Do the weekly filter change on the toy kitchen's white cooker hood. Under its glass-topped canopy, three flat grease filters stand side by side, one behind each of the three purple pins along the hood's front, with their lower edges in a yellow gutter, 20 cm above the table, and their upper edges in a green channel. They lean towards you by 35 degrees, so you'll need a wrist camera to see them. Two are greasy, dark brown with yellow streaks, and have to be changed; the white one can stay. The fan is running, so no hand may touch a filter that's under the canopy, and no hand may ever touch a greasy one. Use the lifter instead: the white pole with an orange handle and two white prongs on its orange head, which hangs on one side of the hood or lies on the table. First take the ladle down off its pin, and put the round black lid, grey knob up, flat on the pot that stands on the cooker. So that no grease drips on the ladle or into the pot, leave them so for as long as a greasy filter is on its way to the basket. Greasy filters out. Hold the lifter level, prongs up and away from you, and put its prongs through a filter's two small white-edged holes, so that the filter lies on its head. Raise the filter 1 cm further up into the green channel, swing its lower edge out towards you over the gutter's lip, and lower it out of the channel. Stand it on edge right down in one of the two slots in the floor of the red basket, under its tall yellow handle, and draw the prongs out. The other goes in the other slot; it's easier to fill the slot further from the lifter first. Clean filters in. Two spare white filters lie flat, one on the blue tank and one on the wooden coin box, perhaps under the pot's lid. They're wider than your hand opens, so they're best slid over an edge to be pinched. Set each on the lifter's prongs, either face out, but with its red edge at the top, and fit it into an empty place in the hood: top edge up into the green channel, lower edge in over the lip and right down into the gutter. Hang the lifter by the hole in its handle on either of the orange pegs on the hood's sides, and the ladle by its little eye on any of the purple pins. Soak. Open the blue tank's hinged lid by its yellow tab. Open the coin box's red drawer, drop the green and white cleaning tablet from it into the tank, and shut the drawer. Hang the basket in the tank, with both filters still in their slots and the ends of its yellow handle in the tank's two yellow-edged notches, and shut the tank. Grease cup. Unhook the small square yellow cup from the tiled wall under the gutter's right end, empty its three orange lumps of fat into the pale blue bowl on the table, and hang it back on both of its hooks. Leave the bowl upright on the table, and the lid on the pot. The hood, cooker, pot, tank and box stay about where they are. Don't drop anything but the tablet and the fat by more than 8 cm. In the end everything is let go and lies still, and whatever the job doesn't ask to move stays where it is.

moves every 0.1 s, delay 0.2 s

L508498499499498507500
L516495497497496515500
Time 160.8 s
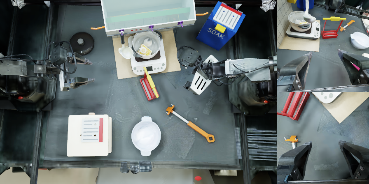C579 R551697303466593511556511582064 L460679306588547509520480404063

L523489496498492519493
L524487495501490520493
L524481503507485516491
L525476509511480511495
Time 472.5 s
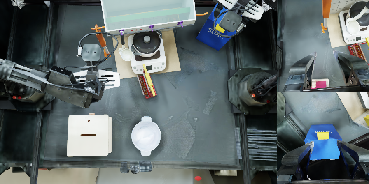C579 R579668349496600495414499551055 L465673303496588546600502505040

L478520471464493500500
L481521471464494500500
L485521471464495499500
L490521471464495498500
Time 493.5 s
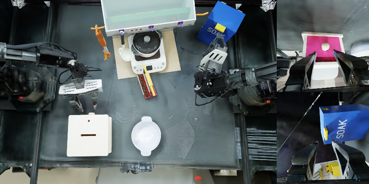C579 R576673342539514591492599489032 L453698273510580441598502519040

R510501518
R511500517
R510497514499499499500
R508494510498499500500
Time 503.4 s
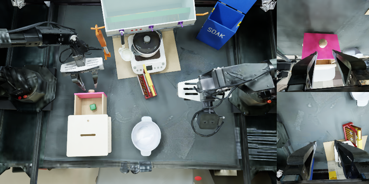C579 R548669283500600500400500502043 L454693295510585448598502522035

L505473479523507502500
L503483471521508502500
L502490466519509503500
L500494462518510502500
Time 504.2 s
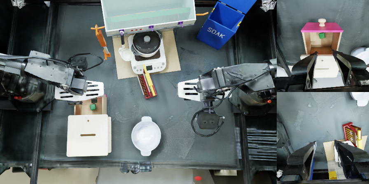C579 R548669283500600500400500502043 L455683275499600493600501507035

L502498492504503498500
L502499499
L500501501501500500500
hold
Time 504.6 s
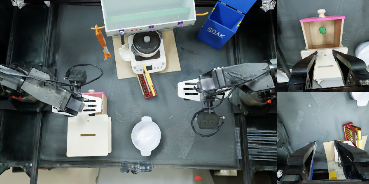C579 R548669283500600500400500502043 L454683271500600499600500502035

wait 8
L499507507500499500500
L499514515
L499522519500498500500
L500526519500497501500
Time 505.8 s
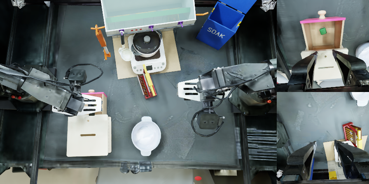C579 R548669283500600500400500502043 L454685273500600500600500503035

L500530513
L499533508
L499534504
L499534502
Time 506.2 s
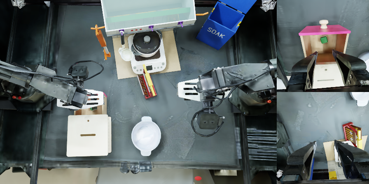C579 R548669283500600500400500502043 L454695277499600500600501506035

L499530503
L499526502
L499522502
L499520502
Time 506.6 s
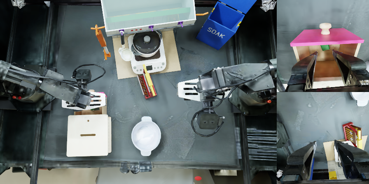C579 R548669283500600500400500502043 L454705278499600500600501506035

L498518502
L498517502
L498512502500501500465
L498506502500500500465
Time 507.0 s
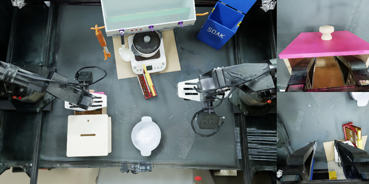C579 R548669283500600500400500502043 L454711278499600500600501506035

L498503502500500500478
L499503502500500500478
L498503502500501501478
L501488501500501499490
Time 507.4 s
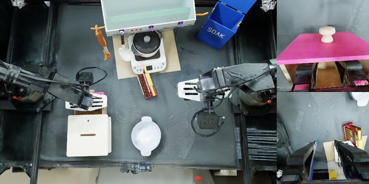C579 R548669283500600500400500502043 L454712277500600499600500505023

L504473499499500498490
L506461498
L505457497
L502456497
L502456498499501499490
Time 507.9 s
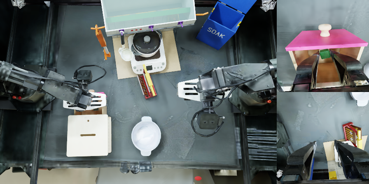C579 R548669283500600500400500502043 L454702277501600499600499506023

L502456498
L502456498
L514468500500501500490
L527480501
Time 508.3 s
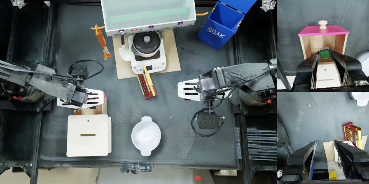C579 R548669283500600500400500502043 L454688277500600499600500506023

L538494503
L542502505500501499490
L543506504
L531503503
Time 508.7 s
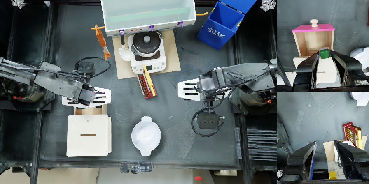C579 R548669283500600500400500502043 L464685278499600500600501505023

L530505504500502498490
L536507505499502498490
L542509506499502498490
L542510508
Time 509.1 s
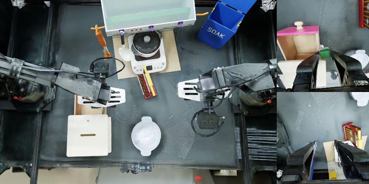C579 R548669283500600500400500502043 L475688279499600500600501503023

L542512508499502498490
L535510507499502497490
L523517506499501498490
L513525505
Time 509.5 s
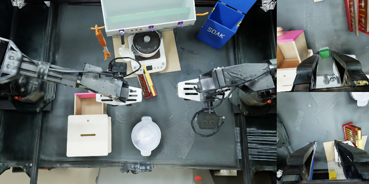C579 R548669283500600500400500502043 L488694281499600499600501501023

L508530503500501499490
L503531503
L500520502
L500517502
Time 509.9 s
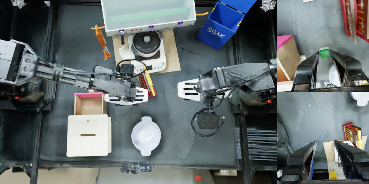C579 R548669283500600500400500502043 L491704282500600499600500501023

L500516502
L501517503
L501514503
L500511503
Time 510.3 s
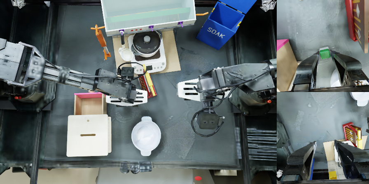C579 R548669283500600500400500502043 L491711282500600499600500501023

L501505503
L499505502
L500505502
L500505503
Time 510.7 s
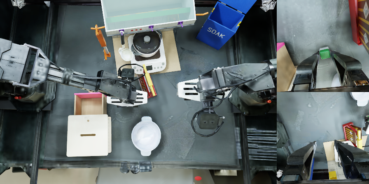C579 R548669283500600500400500502043 L491715282500600499600500501023

L500503503
L500501502
L499500500
L499499497500502500490
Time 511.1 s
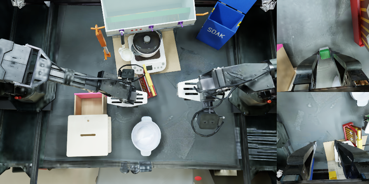C579 R548669283500600500400500502043 L491716282500600499600500501023

L499499497
L498500498
L499500498
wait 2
L499500498
L498500498
hold
L499499499500501500516
L499499499500501500516
L499500499500500500513
L500498499
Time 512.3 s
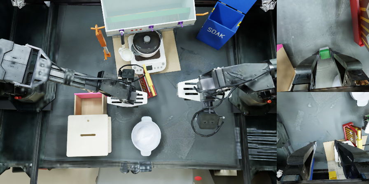C579 R548669283500600500400500502043 L491716282500600499600500500036

L500498500
L500498500
L500498500
L503482500499500498500
L506466499499500497500
L507453500500499496500
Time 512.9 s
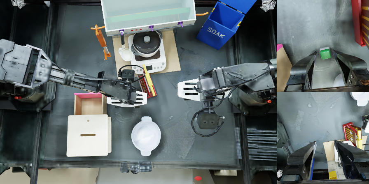C579 R548669283500600500400500502043 L490716282499600499600501500037

L507447501500499496500
L495452511505501496500
L485457521510502497500
L474464531514502497509
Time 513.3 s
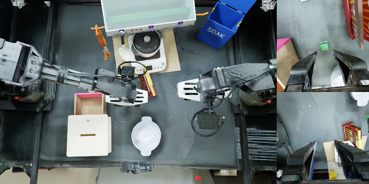C579 R548669283500600500400500502043 L490703283499600501600501499037

L466471538516501497509
L456479535512499499510
L448487530508497502506
L443494521500493505507
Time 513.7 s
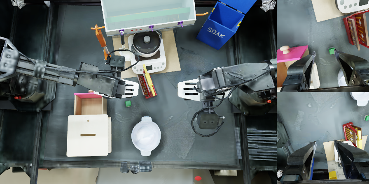C579 R548669283500600500400500502043 L479694294501598518600500497047

L441496515493491506500
L449498508482489505500
L458500503474488504500
L475501501469488499500
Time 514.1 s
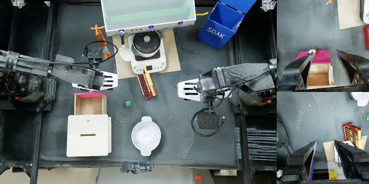C579 R548669283500600500400500502043 L459692298493599511600507504054

L488501499466489494500
L497502498465490492500
L500503498465489492500
L501508497466490492500
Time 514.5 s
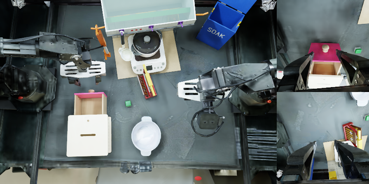C579 R548669283500600500400500502043 L452693298496596471599507511054

L502513498468490492500
L504523501478492495500
L505531502488494497500
L504527494494497499500
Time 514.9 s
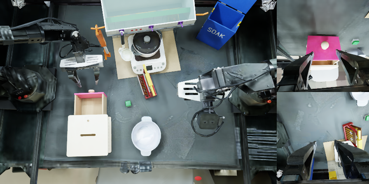C579 R548669283500600500400500502043 L452698298509579439598503518054

L503519487497498499500
L502508483
L501502480
L501499477
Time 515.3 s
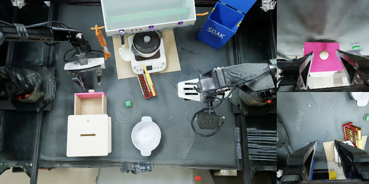C579 R548669283500600500400500502043 L453706295511576436598502520054

L500498474
L500499470
L500499467
L500499465
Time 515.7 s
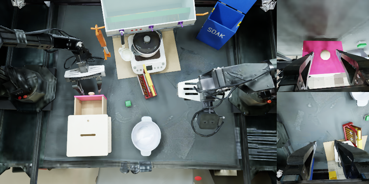C579 R548669283500600500400500502043 L454706288511576436598502519054

L500499465
L500499468
L500499471
L500500478
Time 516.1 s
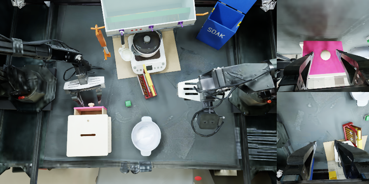C579 R548669283500600500400500502043 L454706275511576436598502518054

L500499482
L500499485
L500499485
L499499490
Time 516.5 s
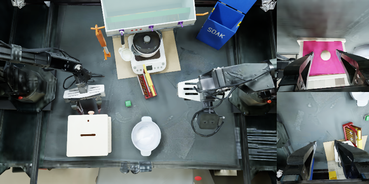C579 R548669283500600500400500502043 L454706268511576436598502518054

L499498494
L498499497
L499499498500499501500
hold
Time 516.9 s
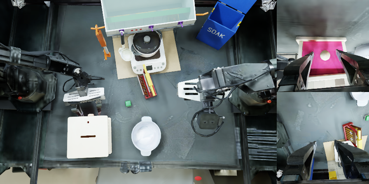C579 R548669283500600500400500502043 L454706267511576436598501519054

hold
L500499498
L500499498
L500499498
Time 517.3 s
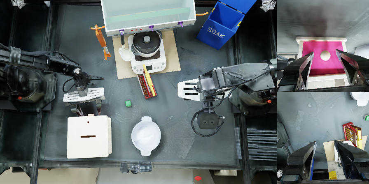C579 R548669283500600500400500502043 L454706267511577437598501519054

L501499498
L500499498
hold
L500499498
R485500501 L502492509499498499500
R470499501501500499500 L504484520
R457502500501500498500 L503479529
R452503501501501497500 L503477533500498498500
R454504501 L500466523501501492500
R459503502 L498456513501503487500
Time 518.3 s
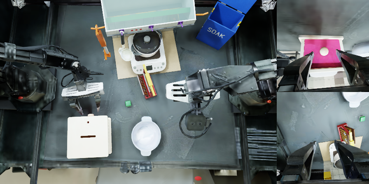C579 R536670283502600500400502502043 L454700273511576436598501519054

R460503501 L496444503501505481500
R460503501 L495437498501505477500
R460503501 L492434496502505474500
R461504502499500501500 L490434496503504473500
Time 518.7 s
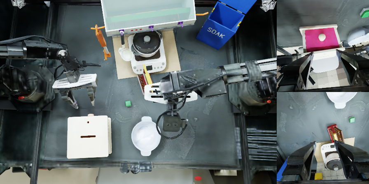C579 R522672282503600500400503503043 L451683275522573436597482514054

R457504501 L488434496504503472500
R453504502499500503500 L487435496504503471500
R453508502499500505500 L485437496505502471500
R453512502499501505500 L483440496505501472500
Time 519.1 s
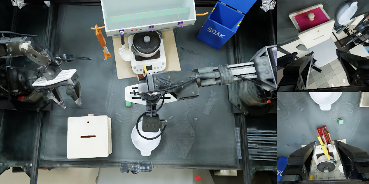C579 R507674281502600500400502502043 L446660272541565437587451507054

R466524503499501503500 L486450497504500477500
R479533503499500501500 L490461499503499482500
R486537504 L497477501502499490500
R487536504 L502487502501499494500
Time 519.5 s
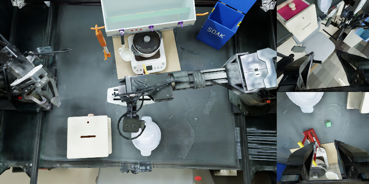C579 R495683281500600499400500502043 L440643270557555439570429502054

R490533505 L505493503
R492529504501501500500 L505494503
R495517504 L506495504
R498506503 L506495504
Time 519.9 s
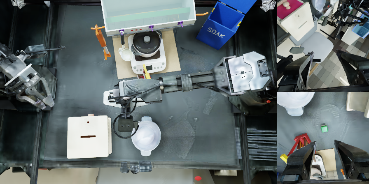C579 R490695282499600499400499502043 L439641269559553439568426502054

R501500501 L504499503501499500500
R501498498 L503503501500500501500
R501497500 L503502501
R501498500 L504501502
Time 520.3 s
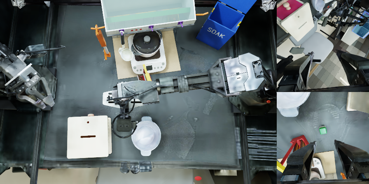C579 R490698282499600499400499502043 L439641270559553440568426501054

R501498500 L504501501
R501497501 L504501502
R501497500 L504501502
R501497500 L504500502
R501498500 L504500502
R501498501 L504501502
R500497500 L504500502
R500497500 L505501502
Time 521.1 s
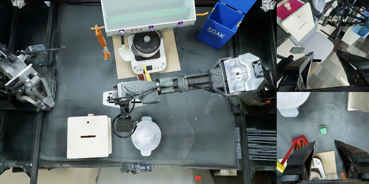C579 R490698282500600500400500502043 L439642269559553440568427501054

R500496499 L505500502
R500496500 L504500502
R501497499 L504500502
R500496500 L505500502
R500496500 L504500502
R500496500 L504500502
R500496500 L504500502
R500497499 L505500502
R500497500 L505501502
R500496500 L505501502
R500497500 L504500502
R499496500 L504501502
R500496500 L504500502
R500496500 L504500502
R500497500 L504500502
R501507497500495500500 L504500502
R501517496499491500500 L504500502
R501524494499488500500 L504500502
R502527495499489500500 L504501502
R502523495500491500500 L505501502
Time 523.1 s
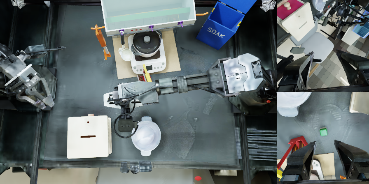C579 R490703281500600499400500494043 L439642269559553440568427501054

R501519496500493500500 L504500502
R501516498500496500500 L504500502
R501516499 L505500502
R501514499 L505500503
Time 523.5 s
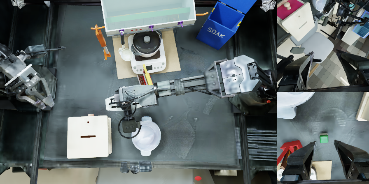C579 R490711281500600499401500486043 L439642269559553440568427501054

R501514499 L505500503
R501508499 L504501502
R501503500 L504500502
R501500499500499500460 L504500502
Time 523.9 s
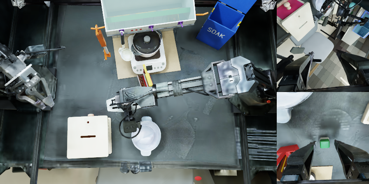C579 R490716281500600499401500486043 L439642269559553439568427501054

R500499499500499501460 L505500502
R501499499500499500472 L505500502
R501499499500499500478 L504500502
R501499499500499500478 L504500502
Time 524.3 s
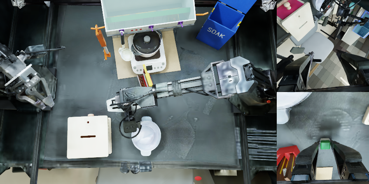C579 R490716281500600499401500486023 L439642269559553440568427501054

R501499499500499500478 L504500503
R498481498500499502490 L504500502
R496464498500499503490 L505500502
R495450498500499503490 L505500503
R494440498499499504490 L505500503
R496439498500499504490 L505500503
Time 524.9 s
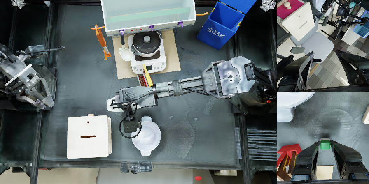C579 R491710281501600499401501486023 L439642269559553439568427501054

R496439499499500504490 L505500502
R497441501500502504490 L505500502
R498442504500504504490 L505500503
R506453511502514503490 L505500503
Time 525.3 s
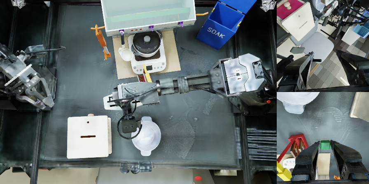C579 R490694281500600499401500486023 L439642269559553439568427501054

R512462518503523502490 L504501502
R516467522503530503490 L504500502
R519471524503533503490 L505500502
R521472525504535503490 L505500503
